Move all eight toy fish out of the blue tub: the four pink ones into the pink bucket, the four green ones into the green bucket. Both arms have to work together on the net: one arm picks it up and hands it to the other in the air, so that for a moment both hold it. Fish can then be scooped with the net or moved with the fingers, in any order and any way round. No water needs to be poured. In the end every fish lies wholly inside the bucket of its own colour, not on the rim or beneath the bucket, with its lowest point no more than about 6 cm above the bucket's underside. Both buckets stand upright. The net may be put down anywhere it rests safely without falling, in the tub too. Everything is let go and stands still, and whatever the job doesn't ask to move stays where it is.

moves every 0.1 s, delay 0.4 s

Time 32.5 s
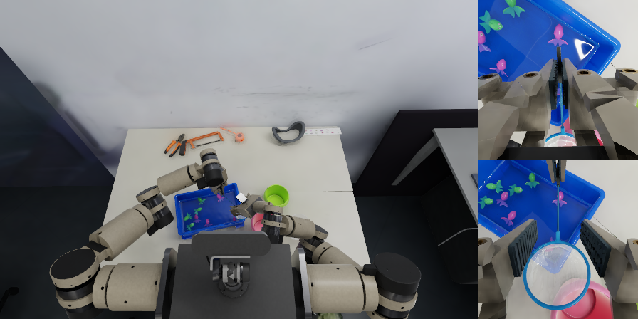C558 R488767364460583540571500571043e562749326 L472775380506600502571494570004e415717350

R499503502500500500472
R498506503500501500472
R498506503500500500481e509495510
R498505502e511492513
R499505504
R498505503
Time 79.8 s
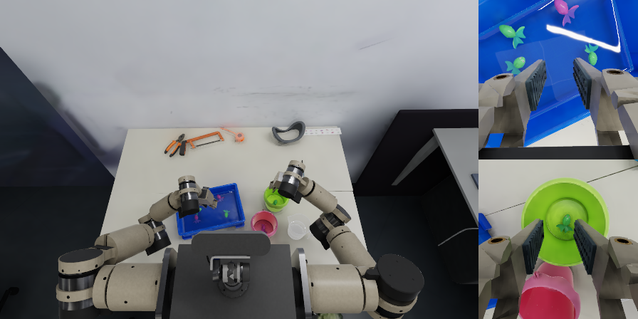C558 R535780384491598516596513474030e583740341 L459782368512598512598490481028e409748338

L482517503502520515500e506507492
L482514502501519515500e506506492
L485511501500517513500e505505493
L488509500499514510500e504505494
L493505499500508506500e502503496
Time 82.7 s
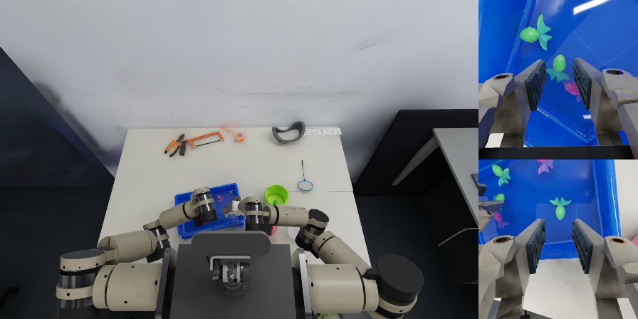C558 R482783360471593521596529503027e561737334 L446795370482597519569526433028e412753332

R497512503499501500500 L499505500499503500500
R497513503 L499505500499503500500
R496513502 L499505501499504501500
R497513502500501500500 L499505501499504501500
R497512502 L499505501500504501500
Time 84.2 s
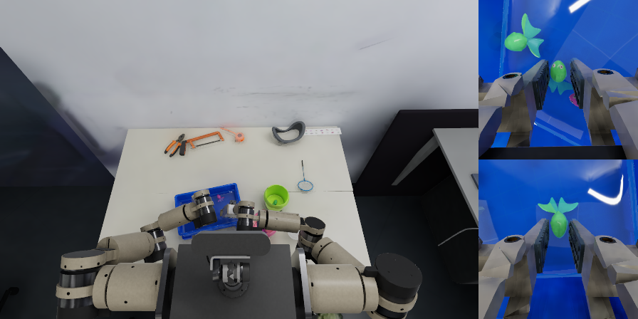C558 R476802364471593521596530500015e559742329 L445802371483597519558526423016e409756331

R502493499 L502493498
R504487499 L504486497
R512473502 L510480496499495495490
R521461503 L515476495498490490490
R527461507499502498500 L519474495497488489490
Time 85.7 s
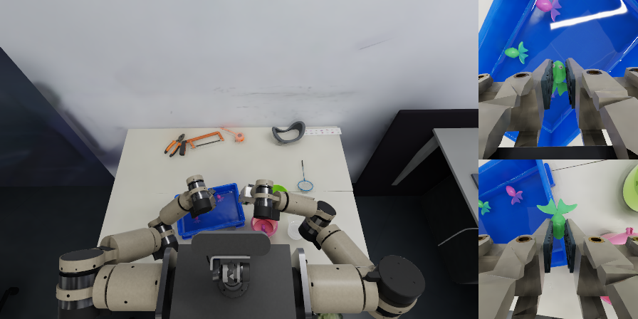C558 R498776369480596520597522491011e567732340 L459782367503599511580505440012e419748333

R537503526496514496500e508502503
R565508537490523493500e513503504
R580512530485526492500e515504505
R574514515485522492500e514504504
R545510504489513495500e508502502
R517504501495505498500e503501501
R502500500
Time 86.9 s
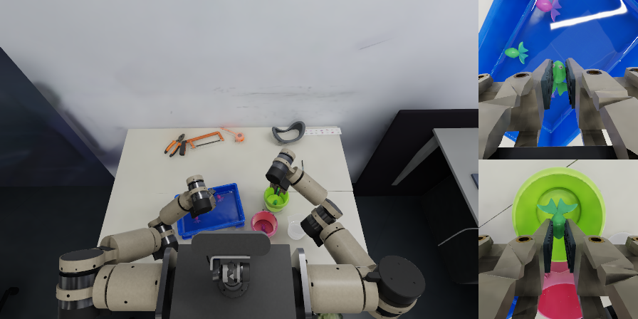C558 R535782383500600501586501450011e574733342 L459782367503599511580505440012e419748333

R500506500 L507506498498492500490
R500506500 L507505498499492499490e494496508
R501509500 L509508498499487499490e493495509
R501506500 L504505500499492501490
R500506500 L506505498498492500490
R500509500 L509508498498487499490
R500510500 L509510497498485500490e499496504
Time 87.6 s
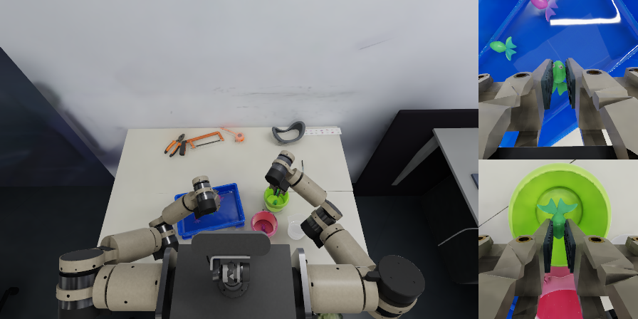C558 R535785383500600501586501450011e574735342 L463785366502600509589502455012e420747333

R500510500 L508509497498486500490e496495507
R501510500 L505508500499486500490
R501510500e506502500 L506509498498486500490
R500510500e506502500 L506510498498486500490
R501509500 L505509499498485499490e499498503
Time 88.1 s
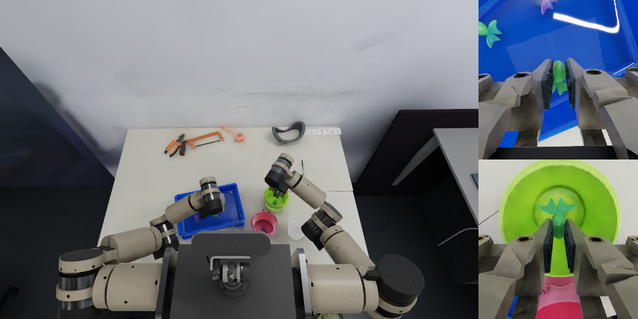C558 R535789383500600501586501450011e574737341 L467790365501600506597501477012e421745334

R501510500499501500500 L503509498498485499490e495498505
R500510500 L500509500498486500490
R500509500 L500509500498486500490
R500510500 L500510499498486500490
R500510500 L500510499498493500490
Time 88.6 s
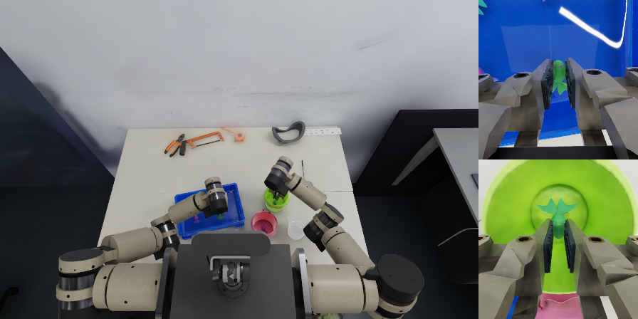C558 R535795383500600501586501449011e576739340 L470794364500600503600500505012e422745333

R501510500 L500509500e492500505
R501506500500500500511 L500505500500500500518e492499506
R500502499500500500511 L498501501501500500518
R500500500500500500508 L500500500500500500514
hold
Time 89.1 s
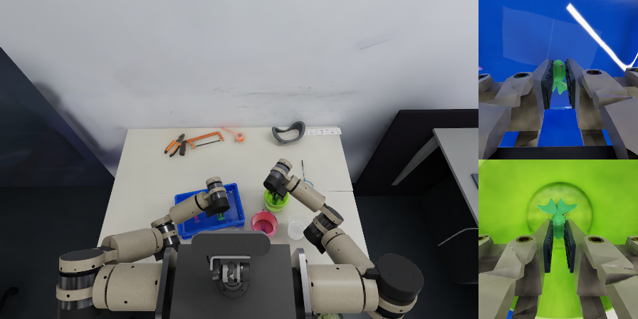C558 R535799383499600500586501449011e576741339 L470799364500600500597500526012e422746332

hold
hold
hold
R500493500 L499493500
R500486499 L498486501
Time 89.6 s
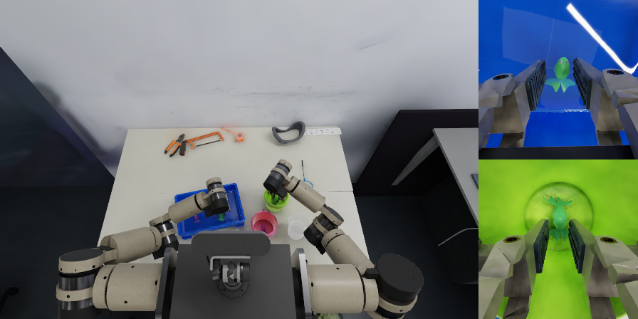C558 R535801383500600500586500449020e576742339 L470800364500600500597500526028e420746334

R495469499503494503511 L492473505500496499500
R491455499506488506511 L484462508500493498500
R487453497507487506508 L478462511500493498500e483484519
R483454496508487506500 L473465514500493498500e477482522
R477456494508487506500 L468467517500492499500
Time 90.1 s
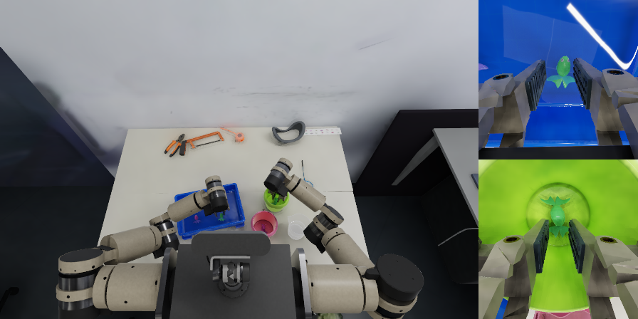C558 R535796382499600501587501451022e576740339 L469795365500600499596500527028e420744335

R474458493507487506500 L468470516500492498500
R485476496504493504500 L482484509500496499500e483491511
R497495500 L497497503e491495506
hold
hold
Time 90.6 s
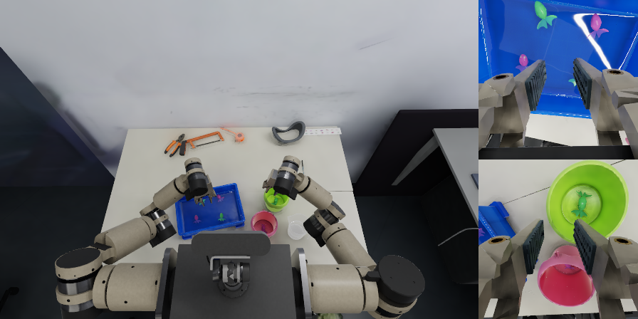C558 R525771380486598512595517475030e576735343 L455776371503600499592497540028e412737343

hold
hold
hold
R493502499500499500500e497499500
R474509496502496501500e491498497
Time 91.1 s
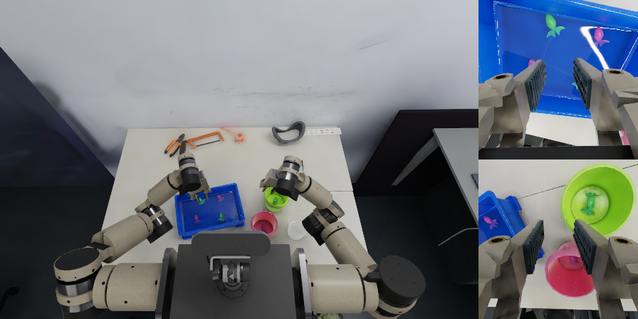C558 R523767379483598514596520479030e575733343 L452774373504600499591497542028e409735346

R451517490504493501500e485499494
R437524483505492502500e479499492
R432529476506490503500e477500489
R434531471505489503500e477500488
R441529470504490503500e478500488
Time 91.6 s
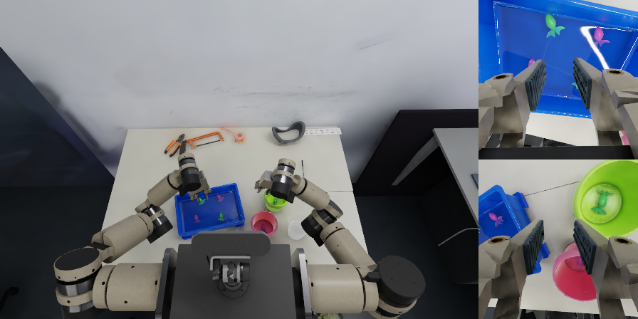C558 R514770378481597516596521483030e573733342 L452774373504600499591497542028e409735346

R456523474503492503500e483500490
R473515483502495502500e490501494
R491506494e496500498
hold
hold
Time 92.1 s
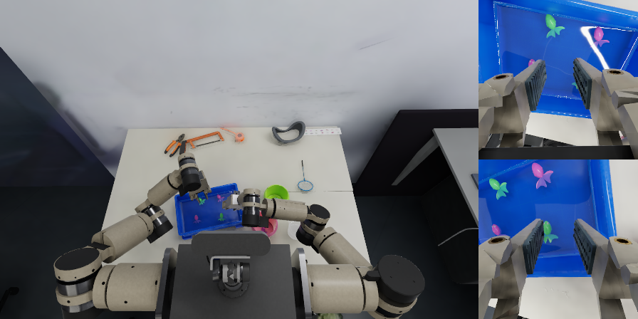C558 R479785365471594520596529503030e561732337 L452774373504600499591497542028e409735346

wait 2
R499506501
R498512502
R497513502
R498510501
R498510501e496508493
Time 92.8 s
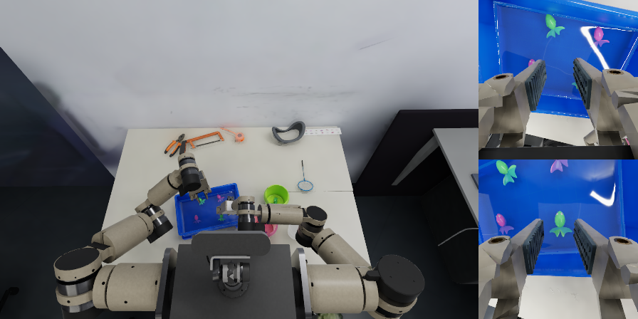C558 R475788362470593521595529506030e559732336 L452774373504600499591497542028e409735346

R497512502e495508492
R496513501
R497510502
R497510502
R497512502
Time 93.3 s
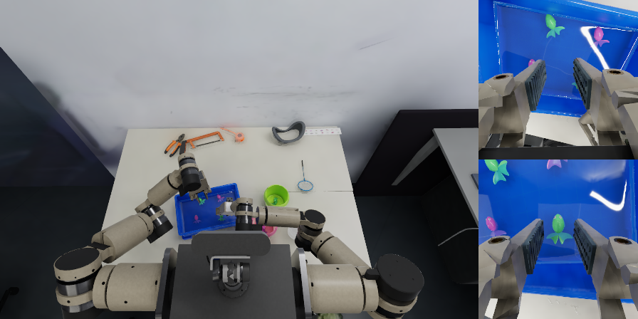C558 R473794363470593521595529506030e558735333 L452774373504600499591497542028e409735346

R497512502
R497510502
R499504501500500499477
R500501500500500499477
R500500500500500500486
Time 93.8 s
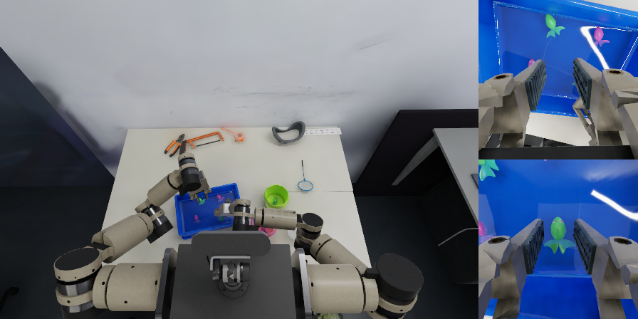C558 R472801364470593521595529506030e556737331 L452774373504600499591497542028e409735346

R500500500500500500494
R500500500500500500494
R500500500500500500494
R503493499
R505487498
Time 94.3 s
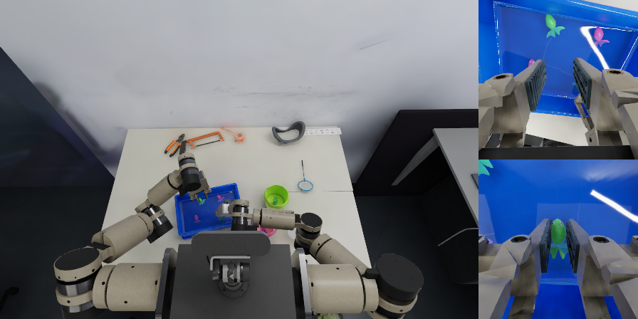C558 R471802365471593521596529506014e556736331 L452774373504600499591497542028e409735346

R515473502500503500490
R525461504499506499490
R529459507499507499490
R529460509499507500490e512494510
R530461510499506499490e510494509
R530462510499506499490
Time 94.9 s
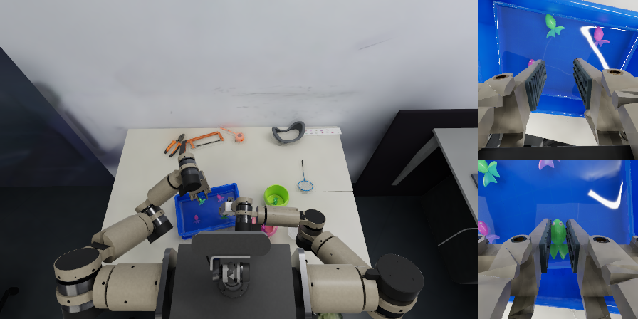C558 R475796364472594521596528504014e558735334 L452774373504600499591497542028e409735346

R518478507499504500490
R503495502
hold
hold
hold
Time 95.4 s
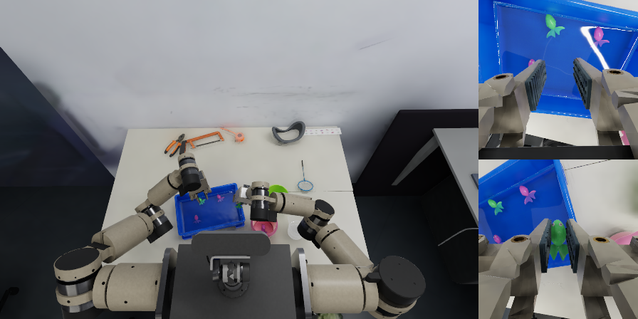C558 R492773369477595522596526490014e565729340 L452774373504600499591497542028e409735346

R525504514498508497490e508504502
R582515538491525491490e525513505
R623524540485537487490e537520506
R602521520487529489490e531516503
R542510505494512496490e513507501
R507502501
hold
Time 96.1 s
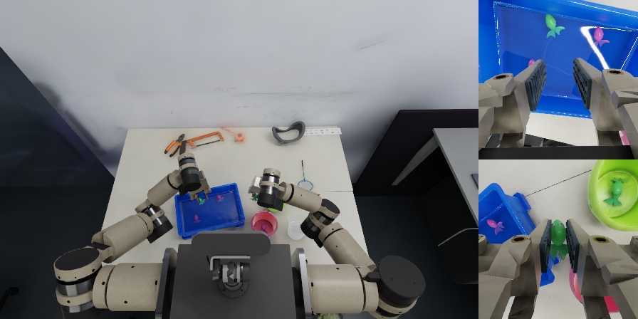C558 R510776377487597519594518471014e570731342 L452774373504600499591497542028e409735346

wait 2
L504505503501499498500e498504498
L516518512502498493500e495512495
L525532523504498489500e493520492
L525537528506498488500e492524489
L520533526507499490500e492522489
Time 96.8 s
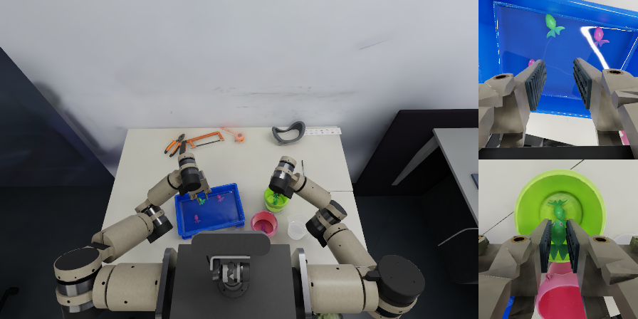C558 R535781382500600509584505446014e578735343 L452774373505600499590496542028e409736345

L511522517505499495500e495513493
L502509505e498505497
hold
hold
hold
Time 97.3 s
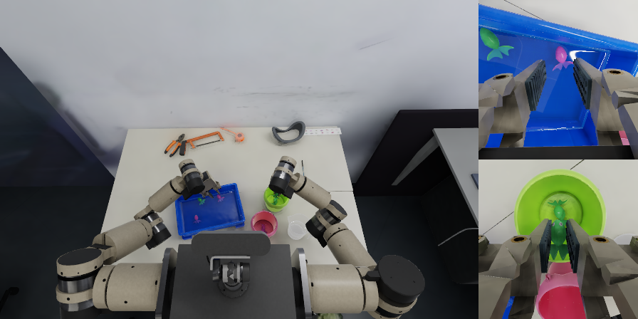C558 R535781382500600509584505446014e578736343 L464789386523597510587475543028e405744341

hold
R500506500 L501504500500501498500
R500512501 L501508500501501497500
R500514501 L500509499501500497500
R500514501500499499490 L500509499501501497500e486506499
R501510501 L500506500e487502502
R501510500 L500506501501500499500
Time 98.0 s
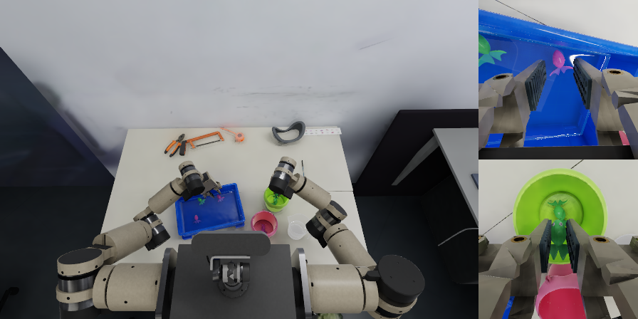C558 R535783382500600509584505446014e578736342 L465792386525596511586473543028e404747340

R500512501 L502508500502500497500
R500514501 L501509499501500497500
R500514501 L501509500501501498500
R500509500 L501505500
R501510500 L501506500
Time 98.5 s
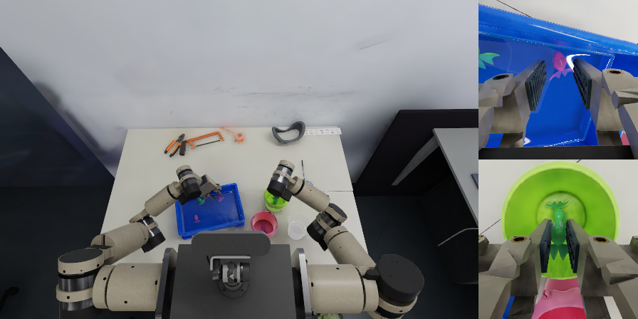C558 R535788383500600509584505446014e579739341 L465795387529595512585468541028e400750339

R501513501 L502507501
R500513501 L502508501
R500514501 L503508501
R500510500 L502505500
R500504500499499499514 L501502500500500499479
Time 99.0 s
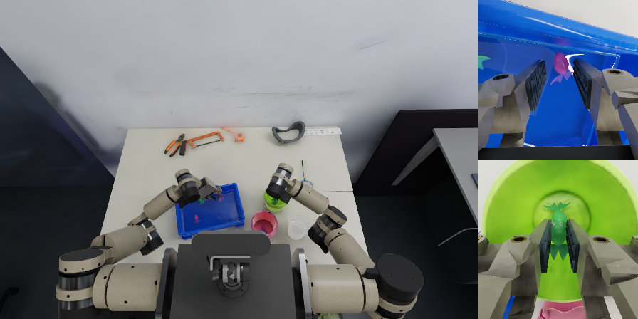C558 R535796384500600509584505446014e580742339 L466800387533594514585465540028e398753337

R500501500499499500507 L500500500500500499479
R500499500500500500505 L500500500500500500486
L499501500500500501494
L499501499500500500494
L500501499500500500495
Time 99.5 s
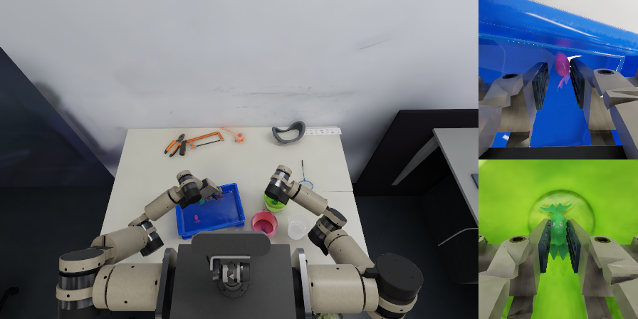C558 R535800384501600509585504447019e580743338 L467802387534593514584464540017e398754336

R500493499 L497494499
R499486498 L495487498
R495470497504495502510 L488474497
R491455496509489504510 L482462496
R486452495510488504507e496496502 L477460497
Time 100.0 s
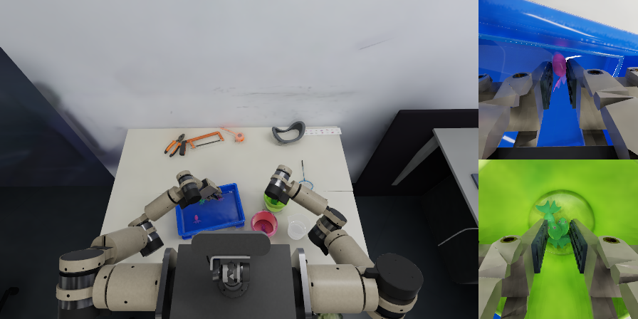C558 R535800384501600509585504447022e580743338 L467801387533593514584464539012e397754336

R482454494509489504500e490492502 L475463498500499500504
R476456492509488504500 L472466500
R473458492510488504500 L468468502
R485478496506494502500 L482482502
R497495499 L496495501
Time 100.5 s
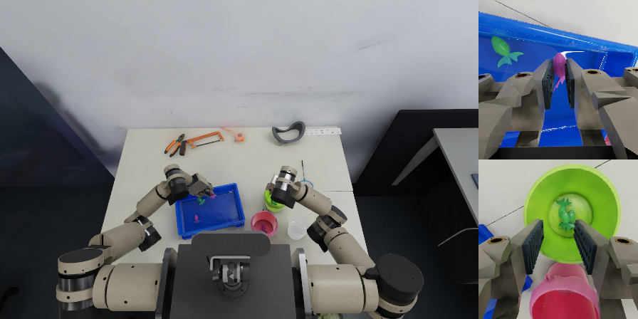C558 R531780382494598520591514461031e579740340 L458785385533594514585465540011e394750340

hold
hold
hold
R497501501e500500500
R490503502501498501500e499501499
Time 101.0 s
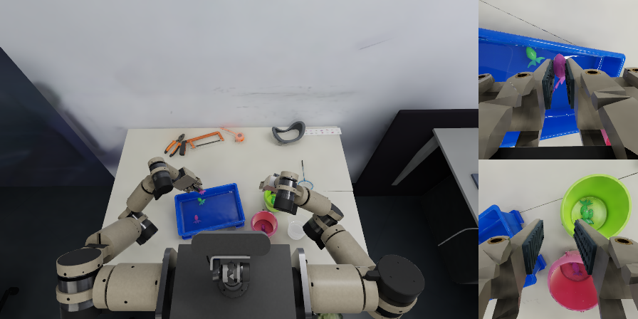C558 R523767379487595529594521474031e575736341 L448775385533593514584465540011e390746343

R481507503503496502500e498504497
R472512504505494503500e497506495
R464514504507492503500e496507494
R458516503508490504500e494507493
R454518500508489504500e494508492
R449520496509487504500e493508491
R448519491510485504500e493509490
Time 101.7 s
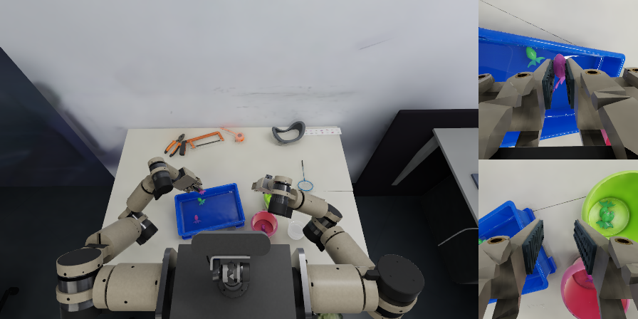C558 R512770381481592534595526482031e574738340 L448775385533593514584464540011e390746343

R446519486510484505500e493510490
R448519481509483505500e493509490
R451519476509483504500e493509490
R454518472508483504500e492508490
R458515469507484504500e493507490
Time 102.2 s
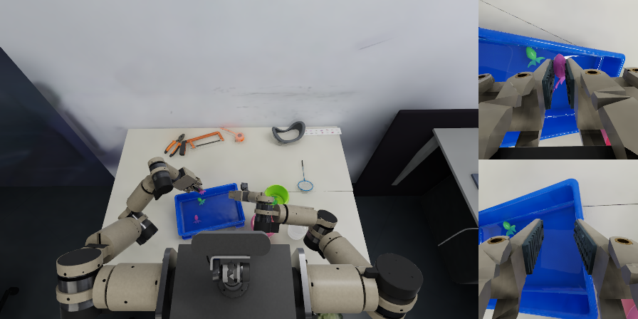C558 R484780379463582543593536512031e570742335 L448775385533593514584464540011e390746343

R466513470506486503500e494506492
R473511473504488503500e496505493
R480509478503491502500e497504495
R489505487502494501500e498502497
R497502496e500501499
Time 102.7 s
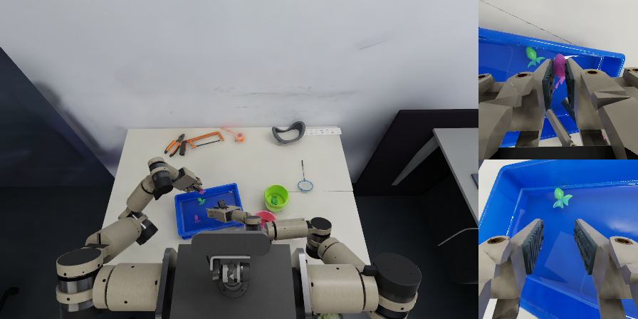C558 R460788367444572541581539543031e567746330 L448775385533593514584464540011e390746343

hold
hold
hold
hold
R496504502495502500500
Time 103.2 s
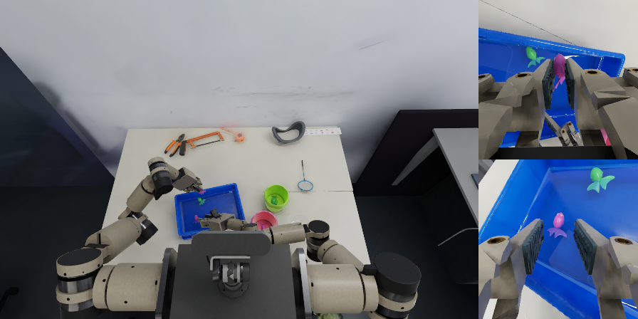C558 R451791357436568535573540556031e565748328 L448775385533593514584464540011e390746343

R493508505490503501500
R493506505491502502500
R493507505490503502500
R493508506489503501500
R494506505491502501500
R493506504491503501500
R492509503488504501500
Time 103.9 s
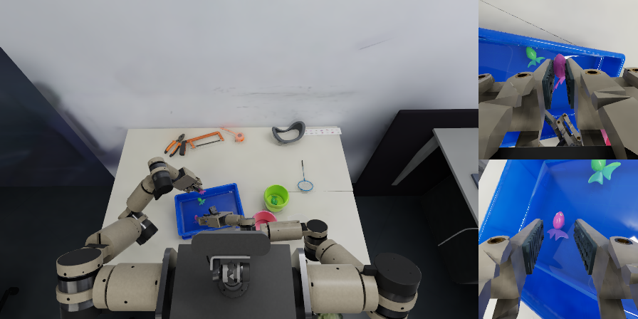C558 R448795359436571528574548547031e563746328 L448775385533593514584464540011e390746343

R493506502491502502500
R493506502497501501500
R492509503
R493508501e493487504
R498503502500500500477
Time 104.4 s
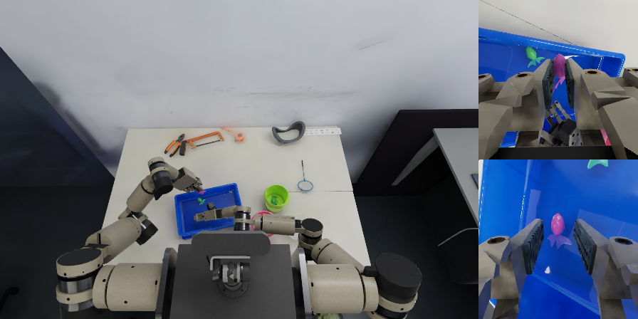C558 R444799361435574517575558533031e557742328 L448775385533593514584464540011e390746343

R500500501500500500477
R500500500500500500485
hold
hold
hold
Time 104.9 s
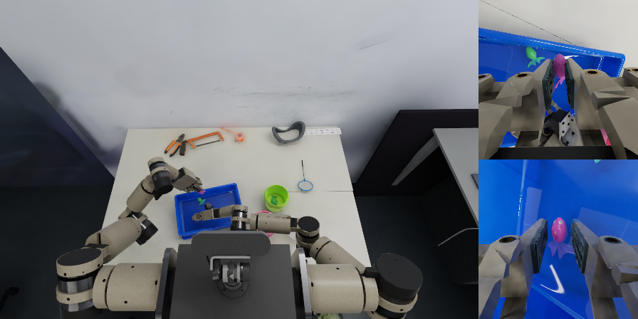C558 R441802362435574516575559531017e554739328 L448775385533593514584464540011e390746343

R505495499500500500504
R509490498
R523478496
R535467494
R539465495498499498500
R540467494497498495500e523496513
R539467495497498494500e518497509
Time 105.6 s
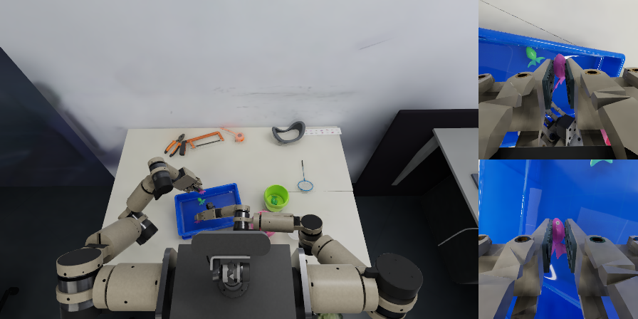C558 R443800361435574516575558532012e557739330 L448775385533593514584464540011e390746343

R539467494496497495500
R542468495497497495500
R541469496497498495500e513495507
R523482498498499497500e503502500
R503495498
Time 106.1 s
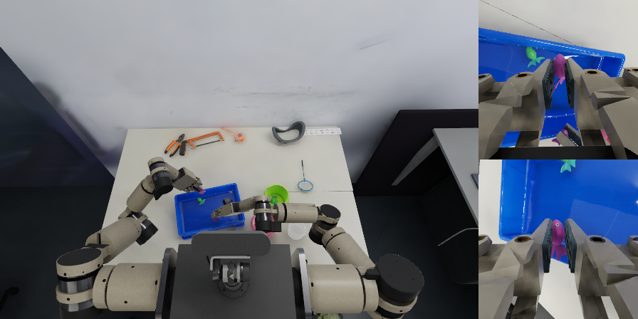C558 R465782357440579511578554531012e573738339 L448775385533593514584464540011e390746343

hold
hold
hold
hold
L513506485499504500500e507506496
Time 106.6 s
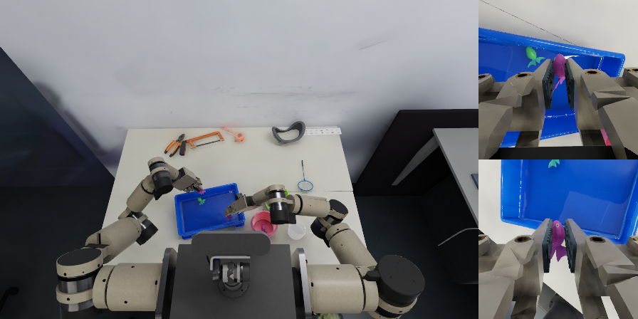C558 R480771355445584506580550532012e579735343 L448775385533593514584464540011e390746343

L541517451497512500500e523516487
L559520426495517499500e534521480
L546512438496514498500e528516482
L518503473499506499500e511507492
L503500495
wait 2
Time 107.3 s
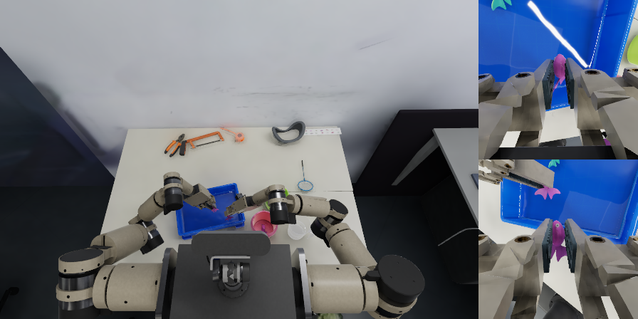C558 R480771355445584506580550532012e579735343 L465781363535594504590465527011e399751338

hold
R511503499501497499500e506503500
R538509496503491496500e523512498
R567515493505486492500e539521495
R582518490507483491500e547524490
R577516490506484492500e546522488
R550510493504490495500e529513491
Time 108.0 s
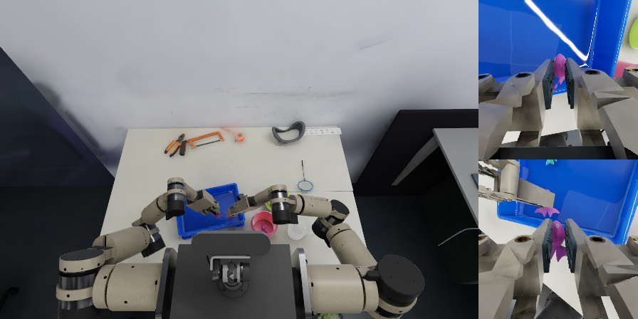C558 R485772354447585505580548536012e582736342 L468781359535593502591465524011e401753336

R519504497502496498500e512505496
R503501499
hold
hold
hold
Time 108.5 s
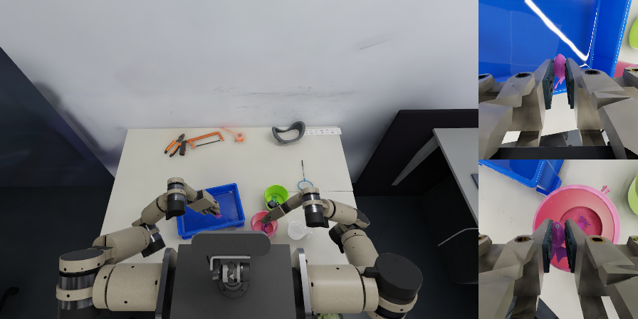C558 R518779350458591501573534559012e601746338 L468781359535593502591465524011e401753336

R500506501501500496500 L503506500
R500512501501500491500 L505512500
R499514500501500490500 L504513500
R499509500501499494500e480507495 L503508500
R500509501501499493500e477509493 L503509500
R499512499501500491500 L504512500
R499513500502500490500 L505513499
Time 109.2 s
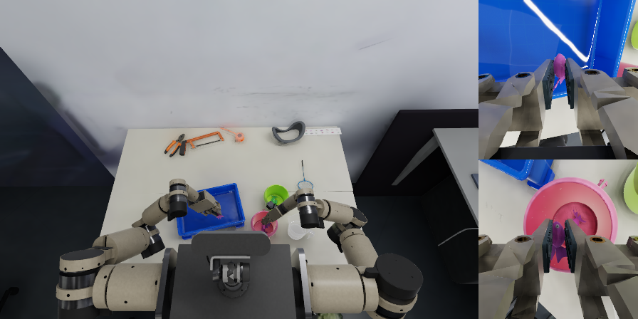C558 R519783350466594502576526560012e597744339 L469784360536593502590465524011e401754335

R499509501501500493500 L503509499
R499509500501500494500e483504494 L503509500
R500512500502500491500e478504493 L505512500e505507491
R499513499501499490500 L505513500e505508490
R500508501501499494500 L504508499
